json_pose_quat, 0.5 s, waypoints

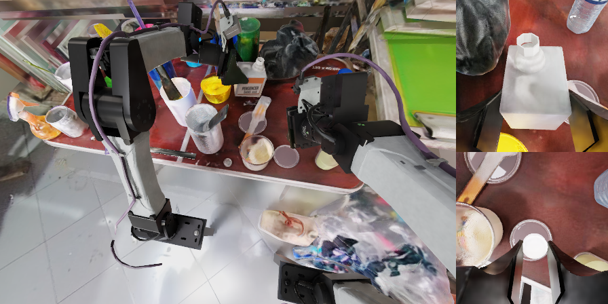R 341 -58 108, 55 37 -75, 53 -85 -3, 28. L 503 139 145, 37 -87 -33, -91 -40 5, 69. Camera 52 -3 562, 37 21 -90, 33 -94 -9
{"right": {"position": [0.341, -0.058, 0.108], "rotation": [0.112, -0.900, -0.252, -0.338], "gripper": 0.028}, "left": {"position": [0.503, 0.139, 0.145], "rotation": [0.333, 0.692, -0.433, 0.472], "gripper": 0.069}}

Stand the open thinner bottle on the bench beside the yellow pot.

{"right": {"position": [0.325, -0.063, 0.073], "rotation": [0.092, -0.899, -0.224, -0.365], "gripper": 0.000}, "left": {"position": [0.533, 0.161, 0.128], "rotation": [0.304, 0.706, -0.425, 0.477], "gripper": 0.028}}
